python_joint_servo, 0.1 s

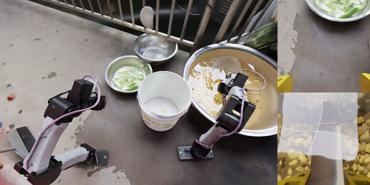R joints -38 102 68 -18 -10 -15, 377 -566 31, 58 -22 -78, -34 -94 2, 30. L joints -32 63 89 -79 -14 -17, 219 218 259, 62 -11 -78, -18 -98 0, 71. Camera -146 8 896, 52 0 -85, -5 -100 -3
right.servo_j([-0.661, 1.777, 1.180, -0.317, -0.182, -0.259])
right.gripper.move(0.030)
left.servo_j([-0.565, 1.104, 1.560, -1.387, -0.240, -0.301])
left.gripper.move(0.071)

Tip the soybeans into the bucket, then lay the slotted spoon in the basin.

right.servo_j([-0.672, 1.817, 1.210, -0.286, -0.211, -0.246])
right.gripper.move(0.000)
